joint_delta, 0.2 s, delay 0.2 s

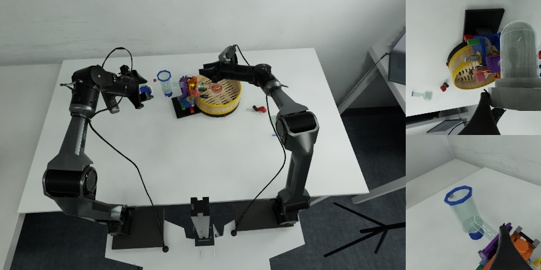R joints 8 117 -93 88 54 -87, 492 -38 245, 40 88 -25, 84 -46 -29, 34. L joints -6 87 -91 -24 68 -109, 369 168 294, 44 -44 -79, 89 33 31, 52. Camera -144 -4 924, 46 -1 -89, -6 -100 -1

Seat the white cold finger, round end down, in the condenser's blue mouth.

R500500500500500500501 L518591378375516430486
